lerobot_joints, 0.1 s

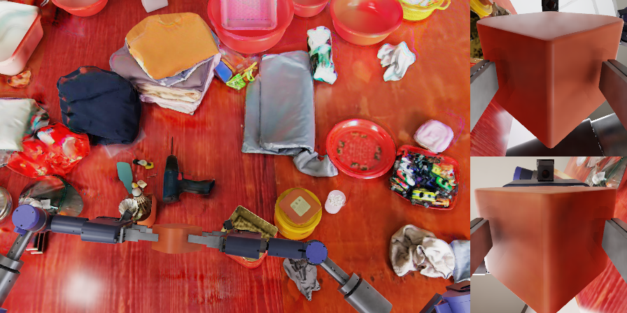R joints 103 -79 -120 -95 94 35 -10, 305 78 236, 17 99 -1, 42 -8 -90, 67. L joints 87 69 -83 -100 -109 72 16, 313 181 233, -14 -99 -1, -44 5 90, 61. Camera -20 -24 1284, 47 0 -88, -3 -100 -1
{"right_j1.pos": 102.7, "right_j2.pos": -78.7, "right_j3.pos": -119.8, "right_j4.pos": -94.9, "right_j5.pos": 94.5, "right_j6.pos": 35.5, "right_j7.pos": -9.9, "right_grip.pos": 75, "left_j1.pos": 86.5, "left_j2.pos": 69.3, "left_j3.pos": -83.3, "left_j4.pos": -100.2, "left_j5.pos": -109.5, "left_j6.pos": 72.3, "left_j7.pos": 15.8, "left_grip.pos": 68}

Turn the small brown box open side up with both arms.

{"right_j1.pos": 101.4, "right_j2.pos": -81.0, "right_j3.pos": -116.1, "right_j4.pos": -94.5, "right_j5.pos": 92.2, "right_j6.pos": 39.8, "right_j7.pos": 7.1, "right_grip.pos": 70, "left_j1.pos": 86.0, "left_j2.pos": 67.0, "left_j3.pos": -81.0, "left_j4.pos": -99.8, "left_j5.pos": -112.0, "left_j6.pos": 70.2, "left_j7.pos": -0.3, "left_grip.pos": 63}
